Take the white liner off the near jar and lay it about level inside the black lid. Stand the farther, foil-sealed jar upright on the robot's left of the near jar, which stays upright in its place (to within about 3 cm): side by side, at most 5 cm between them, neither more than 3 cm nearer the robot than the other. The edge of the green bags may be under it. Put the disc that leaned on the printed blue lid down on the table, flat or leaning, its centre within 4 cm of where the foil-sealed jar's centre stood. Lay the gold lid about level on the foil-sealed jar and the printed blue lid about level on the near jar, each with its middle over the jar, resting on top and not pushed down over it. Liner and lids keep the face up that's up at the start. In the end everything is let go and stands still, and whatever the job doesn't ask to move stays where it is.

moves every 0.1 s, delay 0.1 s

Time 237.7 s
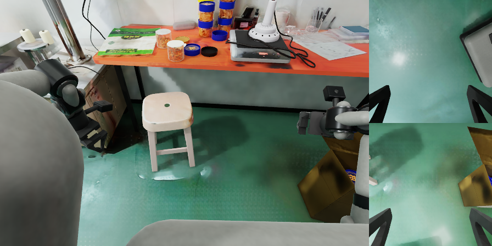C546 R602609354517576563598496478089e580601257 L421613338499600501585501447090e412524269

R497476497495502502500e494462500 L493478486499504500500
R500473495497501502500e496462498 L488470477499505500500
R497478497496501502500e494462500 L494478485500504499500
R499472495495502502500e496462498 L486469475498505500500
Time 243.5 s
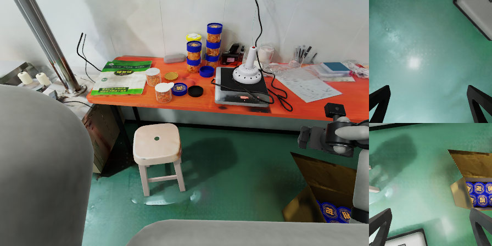C546 R607624348517581556596499472089e580608254 L404624309500600500562500422090e415512249

B516488500
B516487500
B516487500
B516488500
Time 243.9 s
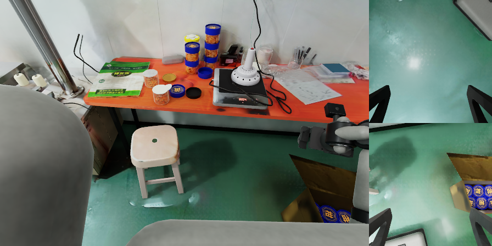C546 R605623346517581556596499472089e578607252 L402623306500600500562500422090e413511246

B516488500
B515488500
B515488500
B515488500
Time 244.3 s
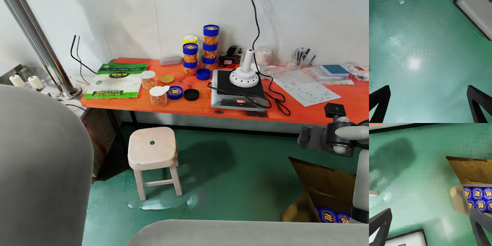C546 R607623347517581556596499472089e579607253 L403624307500600500562500422090e415511247

B516488500
B516488500
B516488500
B516488500
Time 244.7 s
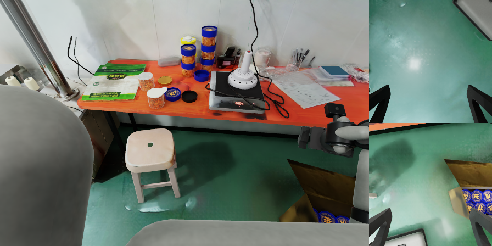C546 R607627347517581556596499472089e580611253 L404627308500600500562500422090e416515247

B516488500
B516488500
B516488500
B516488500
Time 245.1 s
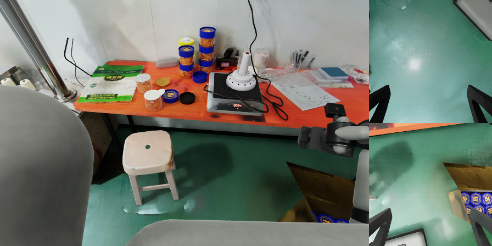C546 R606621342517581555596499471089e578604248 L402621304500600500562500421090e413508243

B515488500
B515488500
B515488500
B516488500
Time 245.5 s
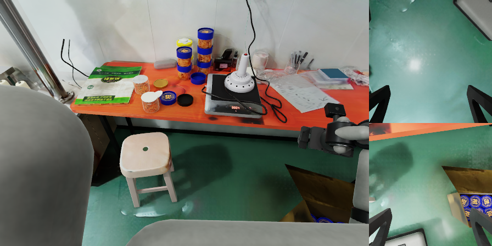C546 R609625345517581555596499471089e580609252 L405625309500600500561500421090e415512248

B516488500
B516488500
B516488500
B516488500
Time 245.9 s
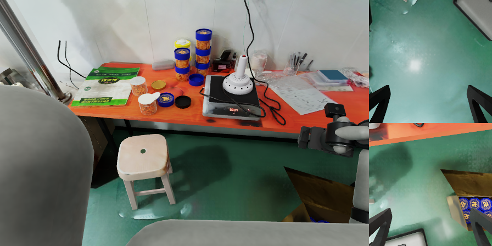C546 R605625340517581555596499471089e576609246 L401625303500600500562500421090e412513242

B516488500
B516487500
B516487500
B516488500
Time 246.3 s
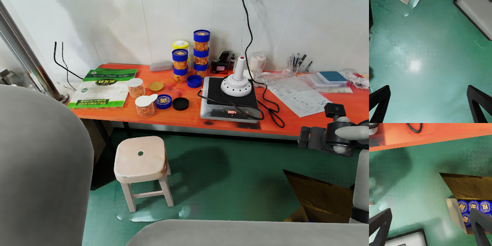C546 R607623344517581555596499471089e579607250 L403623306500600500562500421090e414511245

B516488500
B515488500
B515488500
B515488500
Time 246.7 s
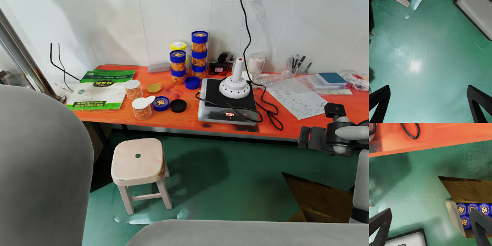C546 R606625345517581555596499471089e578609251 L402625307500600500562500421090e413512247

B516488499
B516488500
B516488500
B516488500
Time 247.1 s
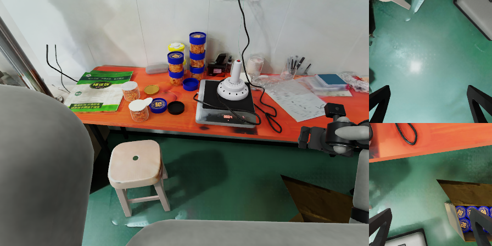C546 R606625347517581556596499472089e579609253 L403625308500600500562500422090e414512247

B516488500
B516488500
B516488500
B516488500
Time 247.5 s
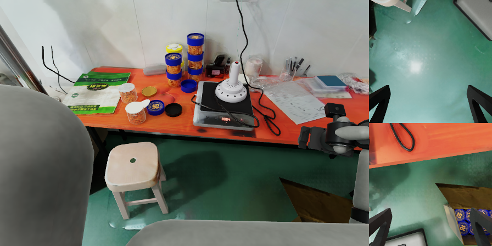C545 R605622347517581555596499471089e577606253 L401623310500600500562500421090e412510249

B515488500
B515488500
B515488500
B516488500
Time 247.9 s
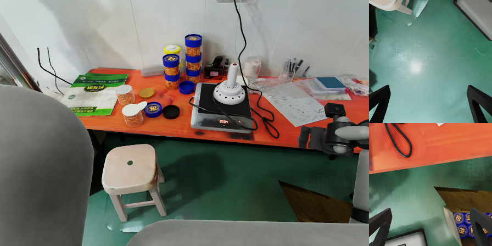C546 R607627345518581555596499471089e578611251 L403627309500600500561500421090e414514248

B516488500
B516488500
B516488500
B516488500
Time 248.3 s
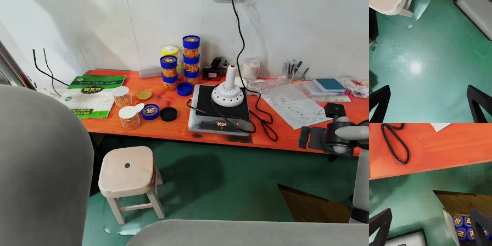C546 R607623348516581556596499473089e580607253 L404624307500600500563500422090e416511247

B516488500
B516488500
B516488500
B516488500
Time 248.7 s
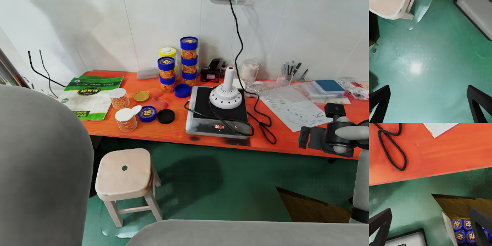C546 R604627350517581555596499472089e576611256 L400627312500600500562500421090e411514251

B515487500
B515487500
B515488500
B516488500
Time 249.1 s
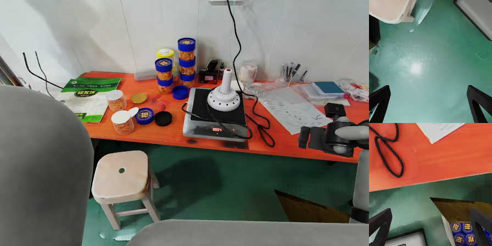C546 R608623345516581556596499473089e582607251 L405624304500600500563500422090e417511244

B516488500
B516488500
B516488500
B516488500
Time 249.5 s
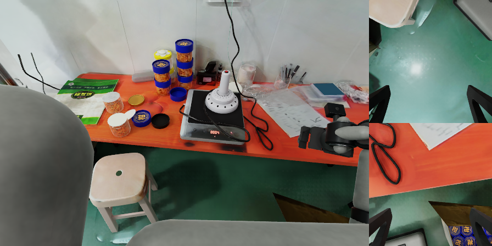C546 R608624344517581555596499471089e580608250 L405624307500600500562500421090e415511246

B516488500
B516488500
B516488500
B516488500
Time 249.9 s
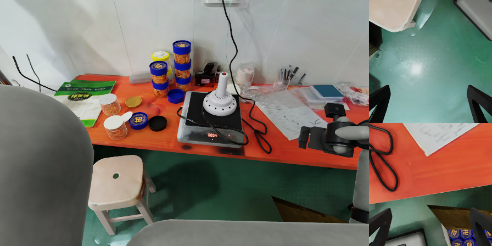C547 R602625342517581555596499471089e574609248 L399626305500600500561500421090e409513245

B515488500
B515488500
B515488500
B516488500
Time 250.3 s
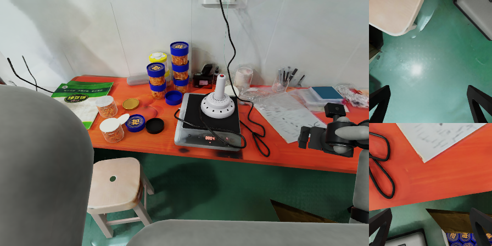C546 R608623341518581555596499471089e579607248 L404624305500600500561500421090e415511245

B516488500
B516488500
B516488500
B516488500
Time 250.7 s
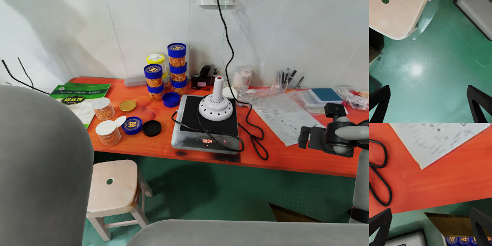C546 R606623344518581555596499471089e578607250 L403624307500600500561500421090e413511247

B516488500
B516488500
B516488500
B516488500
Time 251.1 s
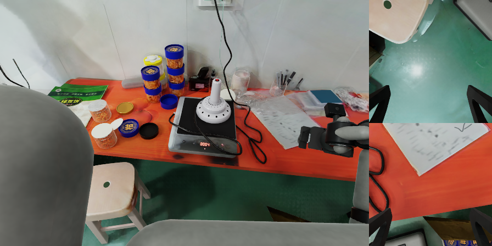C546 R605623347517581555596499471089e577607253 L402623310500600500562500421090e413511249

B515488500
B515488500
B515488500
B516488500
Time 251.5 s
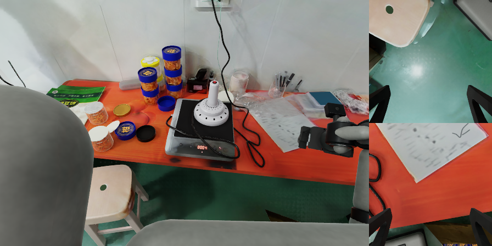C546 R606624345518581555596499471089e577608251 L402624309500600500561500421090e413512248

B516487500
B516487500
B516487500
B517491500
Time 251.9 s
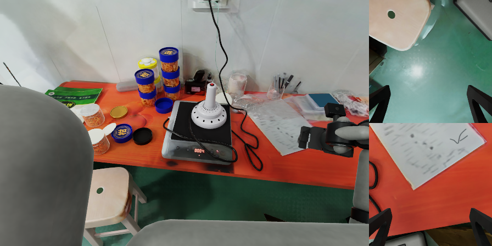C546 R603624346517581556596499472089e576608252 L400624307500600500562500422090e411511247

B518494500
B519497500
B519498500
B519499500
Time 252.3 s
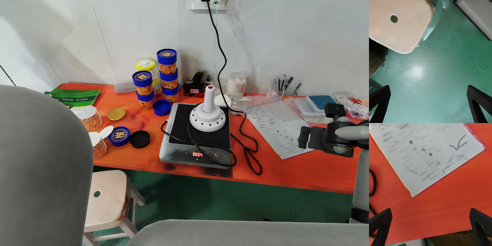C546 R601625346517581555596499471089e573609253 L398625309500600500562500421090e408512249

B519499500
B519499500
B519499500
B520499500
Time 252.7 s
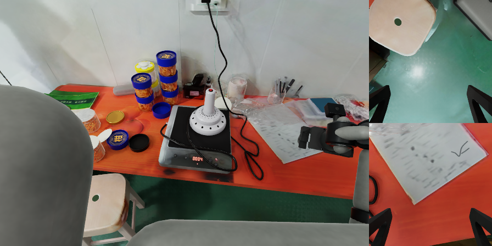C547 R608624342518581555595499470089e578608249 L404625308500600500561500420090e414512247

B520499500
B520499500
B520499500
B519499500
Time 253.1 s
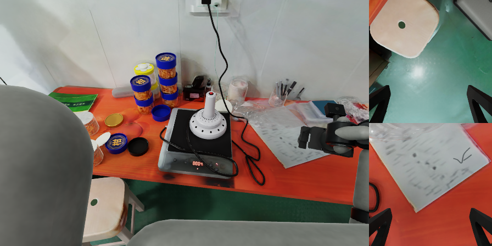C546 R605621345517581555596499471089e577605251 L402622308500600500562500421089e412509247

B519499500
B519499500
B519499500
B520499500
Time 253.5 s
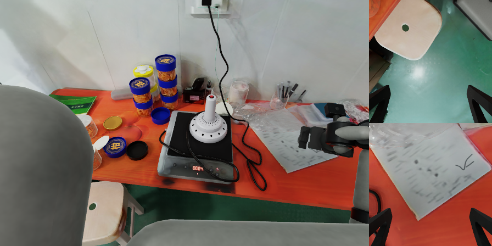C546 R607627346517581555596499471089e579611252 L404627309500600500562500421089e414515248

B520499500
B520499500
B520499500
B519499500
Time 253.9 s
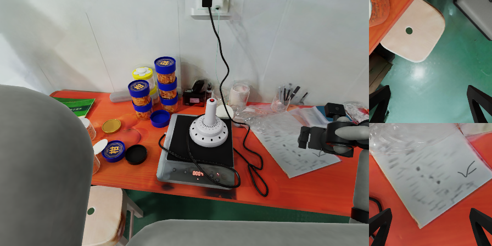C546 R605619346517581556596499472089e578603252 L402619308500600500562500422089e413507247

B519499500
B519499500
B519499500
B519499500
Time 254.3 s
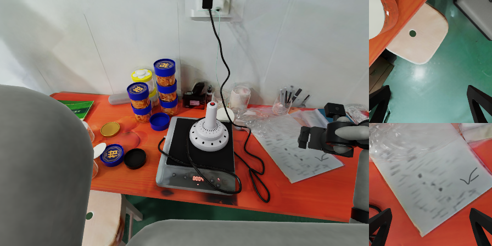C545 R605622347517581555596499471089e577606253 L401622310500600500561500421089e412510249

B520499500
B520499500
B520499500
B520499500
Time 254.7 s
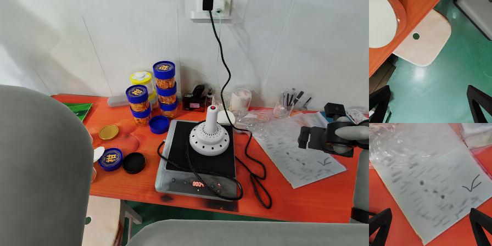C546 R607625344518581555595499470089e577609251 L403625310500600500560500420089e413512249

B519499500
B519499500
B519499500
B519499500
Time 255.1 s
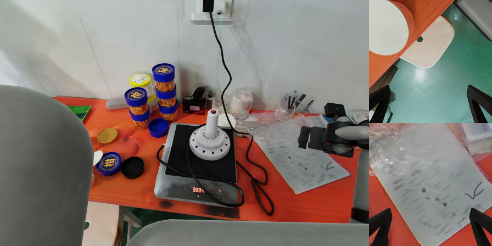C546 R606623346518581555596499470089e577607252 L402624310500600500561500421089e412511249

B520499500
B520499500
B520499500
B519499500
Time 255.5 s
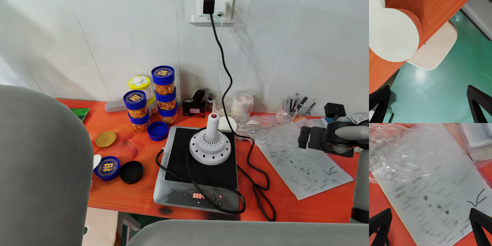C545 R607621344517581555596499471089e579605250 L403621306500600500562500421089e414509246

B519499500
B519499500
B519499500
B520499500
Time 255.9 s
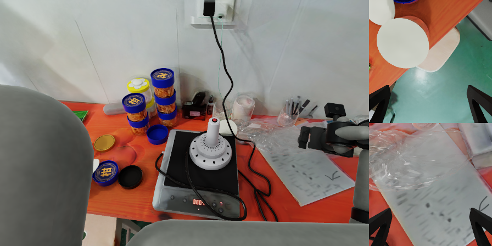C546 R609625340517581555596499471089e581609246 L405625303500600500562500421089e416512242

B520499500
B520499500
B520499500
B519499500
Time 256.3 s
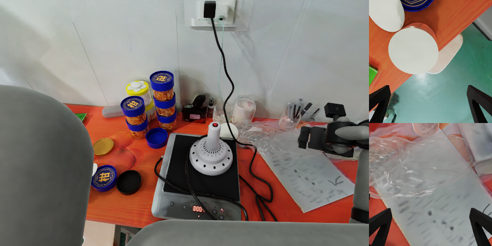C546 R602623346517581555596499471089e574606252 L398623309500600500562500421089e409510248

B519499500
B519499500
B519499500
B520499500
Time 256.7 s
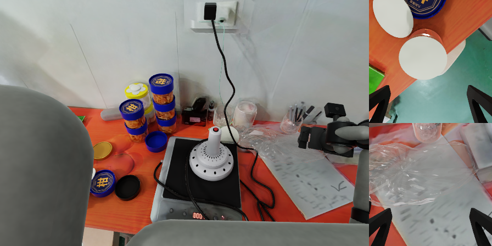C546 R607623349517581555596499471089e579607255 L404623312500600500562500421089e415510251

B520499500
B520499500
B519499500
B514499500
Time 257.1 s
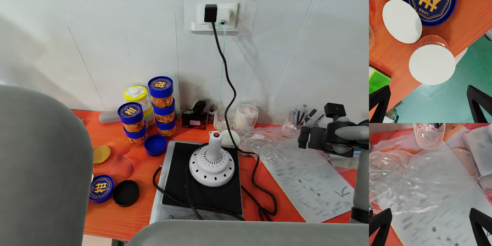C546 R606623346517581555596499471089e578607252 L403623308500600500562500421089e414511248

B509499500
hold
hold
hold
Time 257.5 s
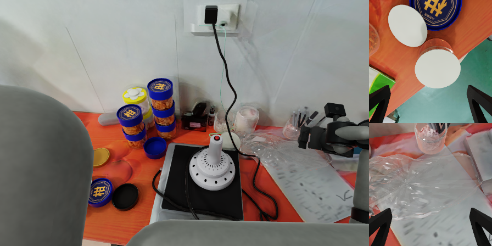C545 R608622343518581555595499470089e579606250 L404623308500600500561500421089e414510248

hold
L499512491
L498523484
L496528480
L495517487
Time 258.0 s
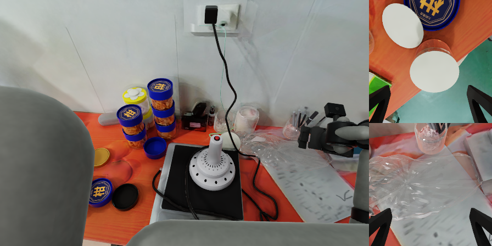C545 R608622343518581555595499470089e579606250 L404628305500600500560500420089e414511248

L496513495
L496516497
L497518495
L498516494500500500500
